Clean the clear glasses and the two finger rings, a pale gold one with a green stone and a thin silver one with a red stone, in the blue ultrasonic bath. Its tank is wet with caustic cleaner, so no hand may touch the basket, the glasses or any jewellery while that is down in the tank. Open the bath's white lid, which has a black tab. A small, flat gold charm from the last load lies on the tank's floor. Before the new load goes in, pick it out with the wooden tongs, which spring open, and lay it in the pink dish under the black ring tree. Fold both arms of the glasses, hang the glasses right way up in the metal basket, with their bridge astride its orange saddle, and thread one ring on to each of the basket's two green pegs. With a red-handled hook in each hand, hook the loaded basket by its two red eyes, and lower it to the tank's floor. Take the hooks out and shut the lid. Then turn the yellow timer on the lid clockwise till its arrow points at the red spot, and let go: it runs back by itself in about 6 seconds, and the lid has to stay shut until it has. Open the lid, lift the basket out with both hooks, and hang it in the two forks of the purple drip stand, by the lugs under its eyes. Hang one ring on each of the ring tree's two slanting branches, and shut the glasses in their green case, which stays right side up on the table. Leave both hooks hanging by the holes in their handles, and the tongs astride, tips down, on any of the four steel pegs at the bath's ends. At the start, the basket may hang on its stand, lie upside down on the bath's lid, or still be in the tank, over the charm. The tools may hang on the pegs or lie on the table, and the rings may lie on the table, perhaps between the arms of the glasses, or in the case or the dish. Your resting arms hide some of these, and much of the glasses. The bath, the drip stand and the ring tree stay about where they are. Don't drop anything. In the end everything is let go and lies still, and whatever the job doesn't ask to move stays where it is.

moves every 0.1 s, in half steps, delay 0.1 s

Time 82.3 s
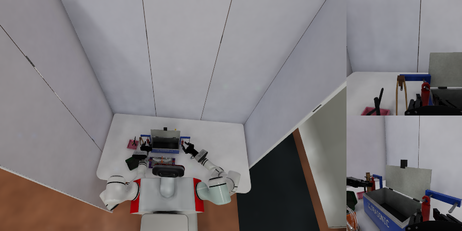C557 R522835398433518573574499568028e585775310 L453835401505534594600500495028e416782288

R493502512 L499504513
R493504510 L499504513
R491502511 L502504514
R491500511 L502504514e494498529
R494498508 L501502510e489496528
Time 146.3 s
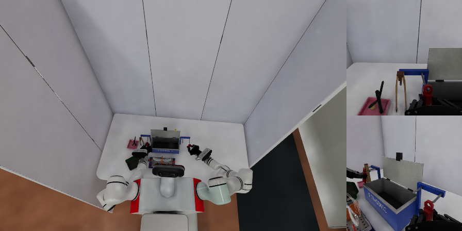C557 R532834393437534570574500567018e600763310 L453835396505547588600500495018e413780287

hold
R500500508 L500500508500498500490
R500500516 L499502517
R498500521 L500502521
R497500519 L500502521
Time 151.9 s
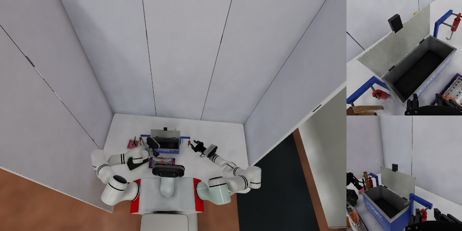C557 R538822394436534569573500568032e608752309 L472833381525587543565518426041e400751335

L524500483484530511500
L525500485484530509500
L524500483483530507500
L522500483485530506500
L523500485485530504500
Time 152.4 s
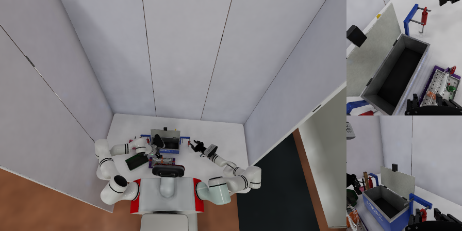C557 R538822394436534569574500568032e608752309 L479834376528594522539510408041e406741345

L519500486484530502500
L521498486486530502500
L514498490490516501500
L512498492492514500500
L510502491490520501500
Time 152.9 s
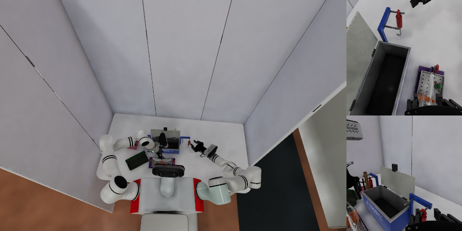C557 R538822394436534569574500568032e608752309 L483834373529595505516500401041e412738349

L514500492489518499500
L507500494494508500500
L507500494494510500500
L508500492494516500500
L512498492492516500500
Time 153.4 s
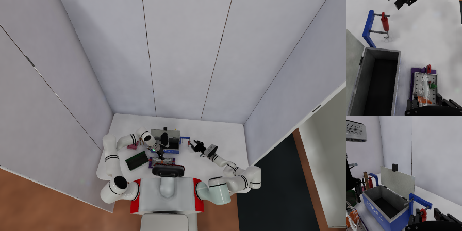C557 R538822394436534569574500568032e608752309 L485834371530595494502493400041e416739350

L508500492492514500500
L505500496496506501500
hold
hold
hold
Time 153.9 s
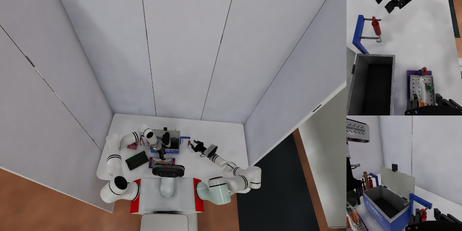C557 R538822394436534569574500568032e608752309 L487833370530595490496490401041e420740351

hold
L498516501
L500530500
L499528498
L499522498
L500520500
L500520500498498499500
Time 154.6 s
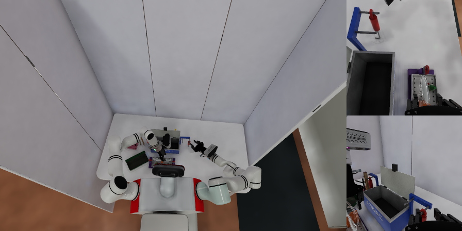C557 R538822394436534569574500568032e608752309 L487839370529595490496490401041e421743350

L501512502
L501510502
L502510499
L502512499
L501514502
